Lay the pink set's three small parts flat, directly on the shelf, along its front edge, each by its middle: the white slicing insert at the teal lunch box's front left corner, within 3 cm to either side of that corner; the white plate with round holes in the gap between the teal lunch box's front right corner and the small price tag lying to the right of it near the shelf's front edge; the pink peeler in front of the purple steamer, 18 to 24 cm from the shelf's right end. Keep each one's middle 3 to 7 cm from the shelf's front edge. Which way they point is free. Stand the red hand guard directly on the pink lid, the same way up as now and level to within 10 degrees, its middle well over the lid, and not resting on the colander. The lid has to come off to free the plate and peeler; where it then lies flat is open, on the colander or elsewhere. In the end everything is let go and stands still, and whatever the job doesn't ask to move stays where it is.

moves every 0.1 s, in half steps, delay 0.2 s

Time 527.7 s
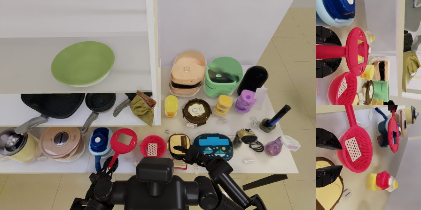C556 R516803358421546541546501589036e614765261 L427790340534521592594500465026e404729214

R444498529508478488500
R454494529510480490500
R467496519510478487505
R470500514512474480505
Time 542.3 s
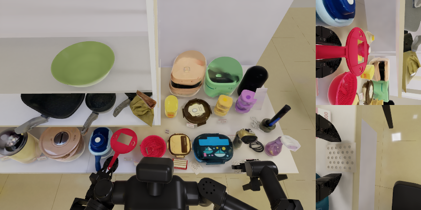C556 R634827337498596528400499496071e622725253 L427790340534521592594500465026e404729214

R502420499503512497500e489476480
R500436503503508497500e492474486
R502452496502506499500
R500476497
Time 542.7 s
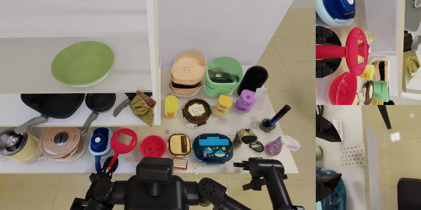C556 R634812337501595531400500505071e620722249 L427790340534521592594500465026e404729214

R502492499
hold
hold
R471498505497502500500
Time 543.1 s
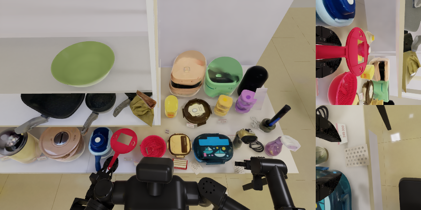C556 R634809337501595531400499506071e620721249 L427790340534521592594500465026e404729214

R442496514497506500500
R431494522497504500500
R435494521497506500493
R431496519496506501493
R430498518496504501494e509478531
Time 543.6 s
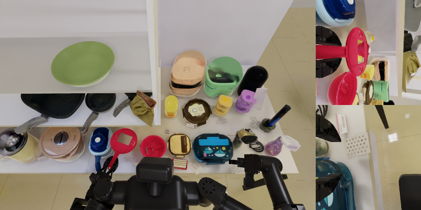C556 R622808340503596529401500512071e621720252 L427790340534521592594500465026e404729214

R453500512e506480523
R452500508496502501495
R439498513496508501500
R425498519496506501500
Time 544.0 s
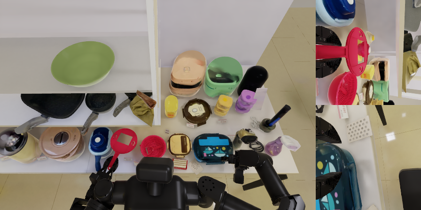C556 R609808344504597526402499517063e623718258 L427790340534521592594500465026e404729214

R449500510
R450500512496502501495
R440496515496506501495
R424496517497504503500
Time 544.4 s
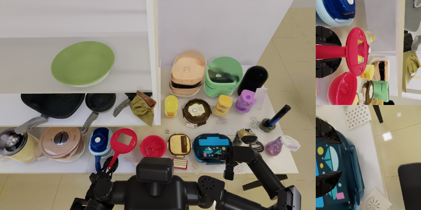C556 R598807347505597523402500522059e625719264 L427790340534521592594500465026e404729214

R449498510
R448500511496502501500
R438498516496508501500
R423498519497506503500e506516559
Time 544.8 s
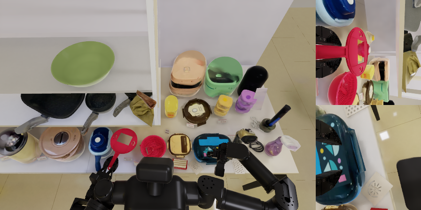C556 R588807349505598520403500525057e626721271 L427790340534521592594500465026e404729214

R449498510
R448498509497502503492
R439498513494508502492
R423498516495508504494
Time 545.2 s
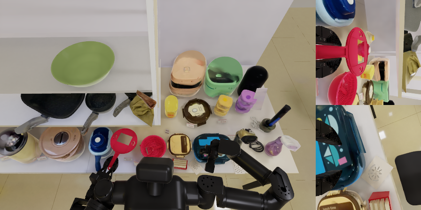C556 R576806352505598518405500530055e627724281 L427790340534521592594500465026e404729214

R446498510
R445498508495506507495
R436498513492512506500
R426496516493514508500
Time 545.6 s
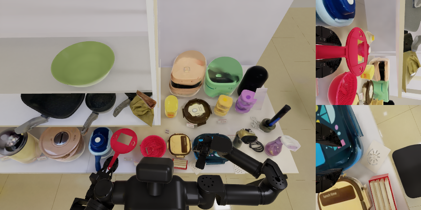C556 R563806355503599513407498537048e626731294 L427790340534521592594500465026e404729214

R449496510495508507500
R448496509496510508500
R437496514493518511500
R425496512490518513500
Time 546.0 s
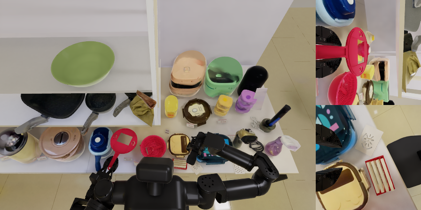C556 R553805357500600509411496545046e623736303 L427790340534521592594500465026e404729214

R426498513490522513500
R426498513491524515500
R441498509492518512500
R442500508491520515495
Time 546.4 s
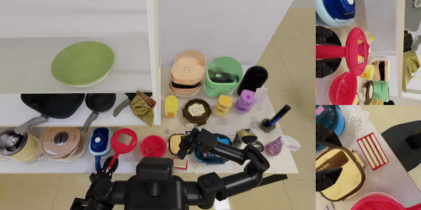C556 R537805359491600503420491560046e618742314 L427790340534521592594500465026e404729214

R433500510488526517495
R453500505492516512500
R449498507493518513500
R436500510488526517500
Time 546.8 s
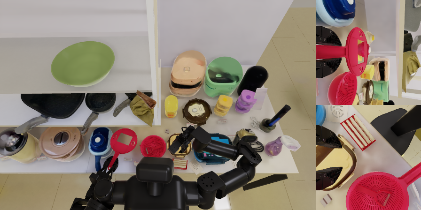C556 R526805360481598498430488571042e613746321 L427790340534521592594500465026e404729214

R453500505492516512500
R454500506493518513500
R442500508490524516500
R454500504492518512500
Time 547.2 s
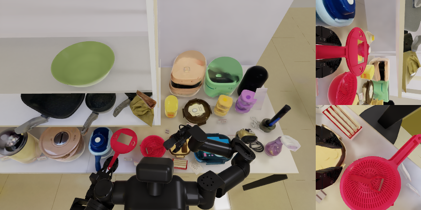C556 R516805362471596495444487581041e608751326 L427790340534521592594500465026e404729214

R463498504495514509500
R461498506493516511500
R460500504493514511500e473532508
R470500504495512509500
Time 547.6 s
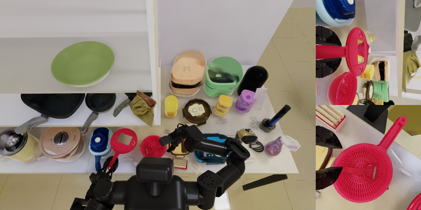C556 R507805363462592494455488589041e603755329 L427790340534521592594500465026e404729214

R480500501497508505500
R484500503498506504500
R483500504498506504500
R484500503497506505500
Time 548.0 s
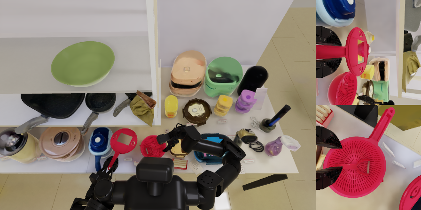C556 R502805363458590494462488592041e600760330 L427790340534521592594500465026e404729214

R484500503497506505500
R485500504497508505500
R484500503498506504500
R491500502
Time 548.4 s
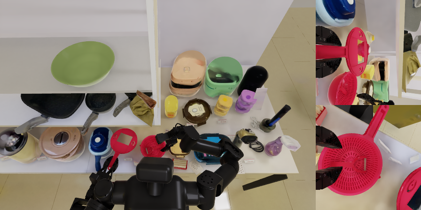C556 R499805364454589494467489594041e598761331 L427790340534521592594500465026e404729214

hold
hold
hold
R486524514500500500494
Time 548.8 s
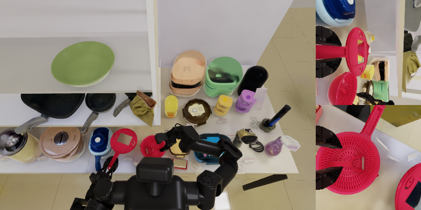C556 R497805365454589495468489594041e596763331 L427790340534521592594500465026e404729214

R472548525500500500494
R474548516497500500495
R478550510
R476558514
R484544505
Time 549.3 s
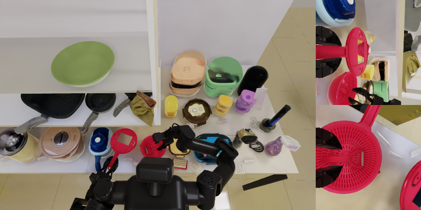C556 R493813369454588495468489594036e593766332 L427790340534521592594500465026e404729214

R492536499
R492538499
R495530494499498498464
R498512494499498498464
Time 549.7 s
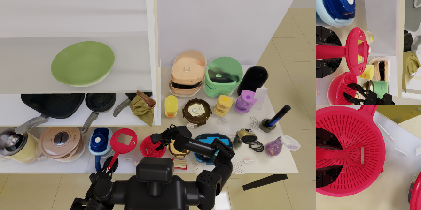C556 R490822370454588495468489594036e590769332 L427790340534521592594500465026e404729214

R499500498500498500475
R500500500500498500485
R500500500500500500485
R500500500500500500485
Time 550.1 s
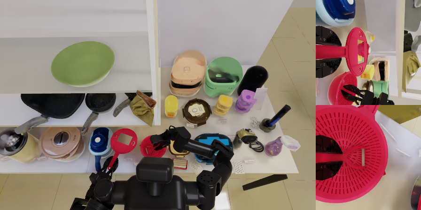C556 R490823369454589494467490594016e590769332 L427790340534521592594500465026e404729214

R506468495
R511438488
R510420490
R508424488
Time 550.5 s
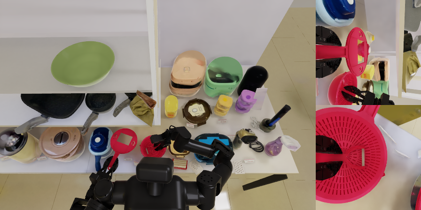C556 R491816367454589493467491594016e591767333 L427790340534521592594500465026e404729214

R508438491
R506452495
R503474497
R500490500
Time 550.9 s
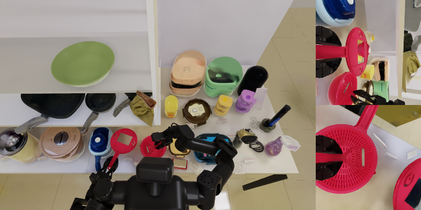C556 R493806365454589493467490594016e592764334 L427790340534521592594500465026e404729214

hold
hold
R531498493500504500490
R560498488500510500490
R568502489500512500490
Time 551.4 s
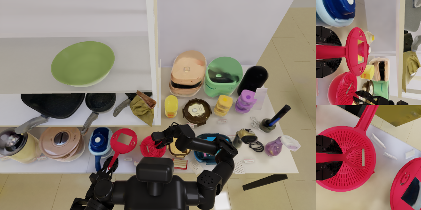C556 R497805365454589495469490595016e596762331 L427790340534521592594500465026e404729214

R567502487500510500490
R570500488500510500490
R572500488500512500490
R545502492501508502490
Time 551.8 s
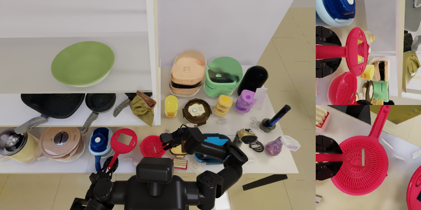C556 R509805363454589498476490596016e605761323 L427790340534521592594500465026e404729214

R547502491501508502490
R560500485500510500490
R574500490500512497490
R546502494500506500490
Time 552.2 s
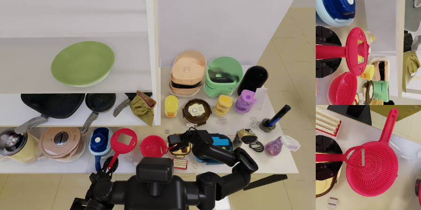C556 R521805361454589501483490598016e614757312 L427790340534521592594500465026e404729214

R548502492500508500490 L526502500500504500490
R562502488500510500490 L550502501500508500490
R575502488502512499490 L565500504500512500490
R551504493499508498490 L542498505502508499490
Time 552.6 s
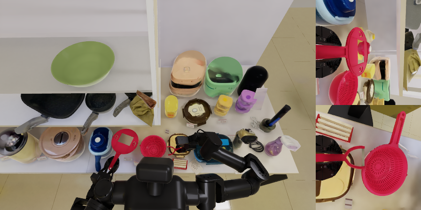C556 R532804359453588504488489599016e621747301 L432791340537521591593500462026e403730214

R555504495497508497490 L544496503502508499490
R562502488500510500490 L557500503500510500490
R583504492500514497490 L569498503502512499490
R559506491499510496490 L547498504502506499490
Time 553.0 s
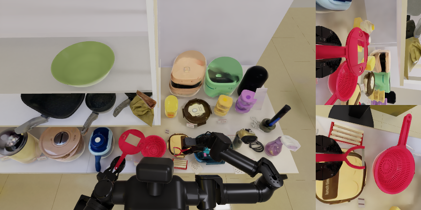C556 R543804357453588508495489599016e626729291 L442792340543522588590501456026e402733215

R557508491497510497490e484418480 L544498503500506497490
R562502488500510500490 L554500503502510499490
R584506489497512497490 L562498504502512499490
R555504492499508498490 L541496503502506499490
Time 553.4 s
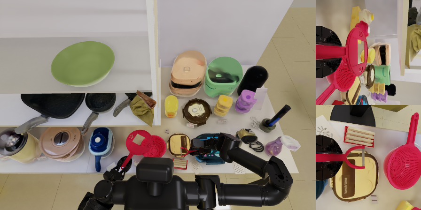C556 R555804355454588510501489599016e624707285 L452792341548521585587500451026e400737216

R552502494500510500490 L535506502502506499490
R562500491500512500490 L542522502500508500490
R579502490500514497490 L547528501500508500490
R552502494502508499490 L530518502
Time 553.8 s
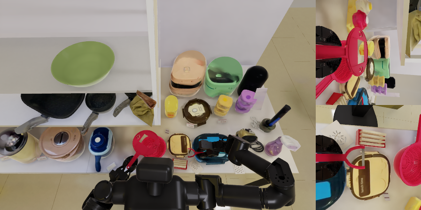C556 R567805353455588513508490599016e620697280 L461795341553521582584500446026e398742218

R553502493500512500490 L518526501
R565500491500516500490 L517540499500504500490
R579502490499518498490 L519546498
R551500493500512500490 L513528500
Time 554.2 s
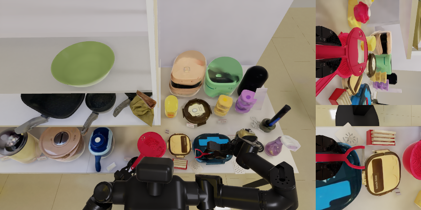C556 R579805351456588516516490598016e618693275 L466801341555521581583500444026e398749221

R552500491500516500490 L506524501
R562500491500522500490 L501526502
R578502489500526497490 L501532502
R548500492502516499490 L501518502
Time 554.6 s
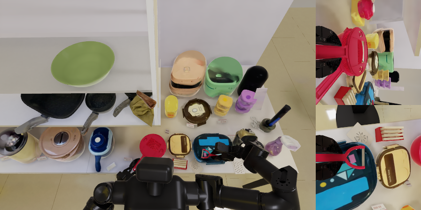C556 R590805349459589521528490596016e616690272 L468807340556521580582500443026e398754222

R548500490500518500490 L501504502500502500518
R561500490500526500490 L502500499500502500518
R565502489500526497490 L500500500500500500516
R561502487502528499490 L500500500500500500507
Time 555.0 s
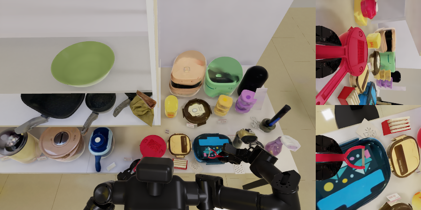C556 R601805346463589527542490590016e614688269 L468809340556521580582500442036e399756223

R568500486500534500490
R552500489500524500490
R544500491500522500490 L496470501500500500512
R548500490500528500490 L493440501500498500512
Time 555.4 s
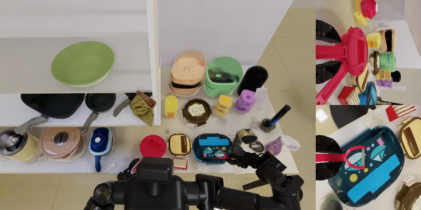C556 R613805344469589534558490581016e613687266 L468809340556521580582500442042e398755222

R550502488500524497490 L494440499500498500509
R552502489500526497490 L475464494500496500505
R561502487500536500490 L457478491498494501500
R569500483500540500490 L451488490497494503500
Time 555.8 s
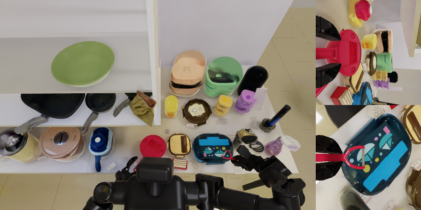C556 R622805342475589539572490568016e612686264 L466799340555521581583500444053e398748220

R570502482499538498490 L453492492498494501500
R570502482499538498490 L457494494498494501500
R569500483500538497490 L458498493497494503500
R569500483500538497490 L464498493
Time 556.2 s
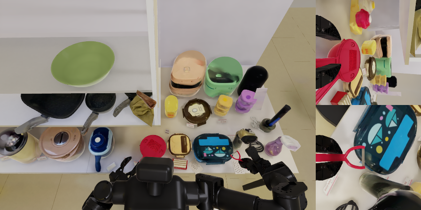C556 R635806339487589544589490545016e611685262 L456797339551522583585500447055e398740218

R567500482500538500490 L467498493498496501500
R567500482500538500490 L469500494
R566502483499538498490 L472500494498496501500
R558502486499534498490 L476500496
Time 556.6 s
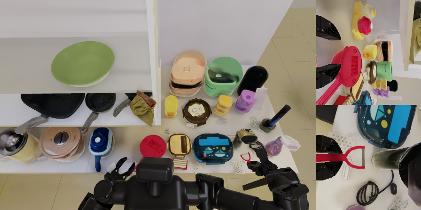C556 R649805335500589546598490518016e611685261 L450796338549523584586500450055e399735217

R555500489502530499490 L480500498498496501500
R554500490502528499490 L483500498498496501505
R551502487500528500490 L485498497498498501505
R544500491500524500490 L490498498
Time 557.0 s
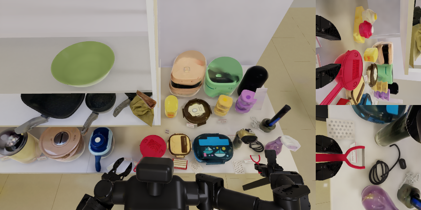C556 R660806333511589545599490495016e611686261 L446796337547524585588500452056e399733216

R541498493499522498490 L496500498
R536500494499520498490
R532500495499516498490e506510498
R519500495500510500490
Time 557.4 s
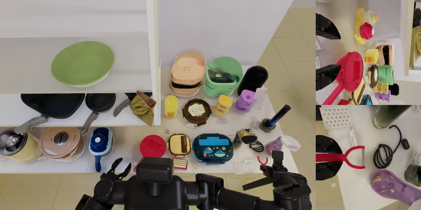C556 R669806330519589541597490477016e612688262 L445795337547524585588500452059e400732216

R517498499502508499490
R520500497502510499490
R515502496500508500490
R513500497500506500490
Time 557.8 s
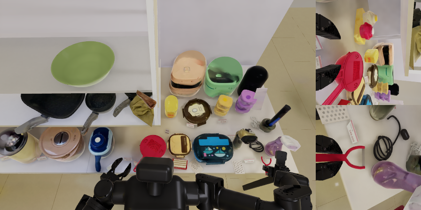C556 R672806330522589541595490471016e613689262 L445795337547524585588500452059e400732216

R515500496500508500490
R516500497500506497490
R514500499499506498490
R514500499500508500490
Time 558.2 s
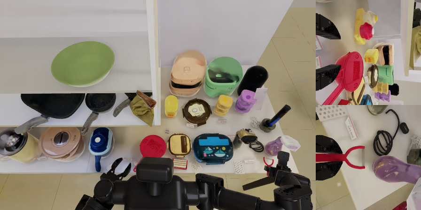C556 R674806329524589539594490466016e614689262 L445795337547524585588500452059e399732216

R512500498 Le489498506
R506500498 Le489498506
R503500497
R503500497
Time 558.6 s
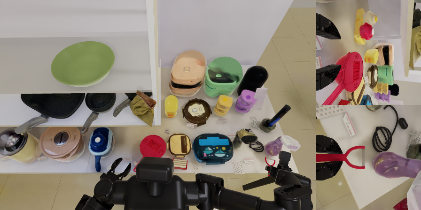C556 R675806329525589539593490464016e614690262 L445795337547524585588500452059e399731216

R503500497
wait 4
R510526512
R518550526
R519562533
R523562532
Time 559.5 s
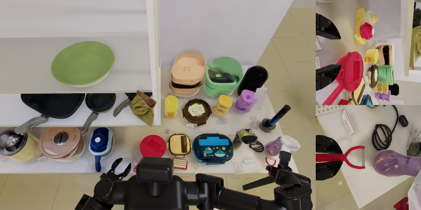C556 R678812332525589539592490463016e617695265 L445795337547524585588500452059e398731217

R518544522
R510536515
R513536513
R506542511
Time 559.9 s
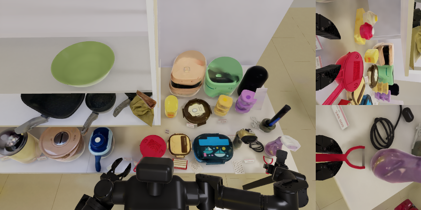C556 R681820336525589539592490463016e622702270 L445795337547524585588500452059e398731217

R506538508
R504520502500500500517
R503506500500500500517
R501498502500500500514
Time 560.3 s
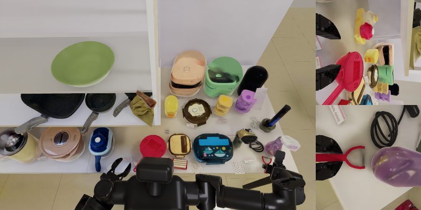C556 R682827337525589539592490463017e624707272 L445795337547524585588500452059e398731217

R500500503500500500506
hold
hold
hold
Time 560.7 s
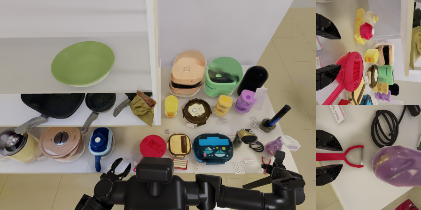C556 R682827337525589538592490463031e623706272 L445795337547524585588500452059e398731217

hold
R488466489
R480434478
R480418475502500499507
R472422478502498499507
R476438483500498500507
